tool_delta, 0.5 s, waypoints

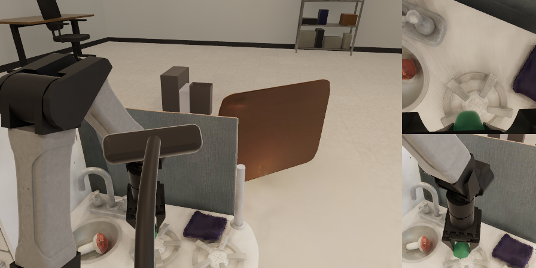R -135 541 533, -4 97 25, 99 1 15, 40. Camera 616, 0 45 89, 100 0 0

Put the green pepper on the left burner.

R498510523502501498492
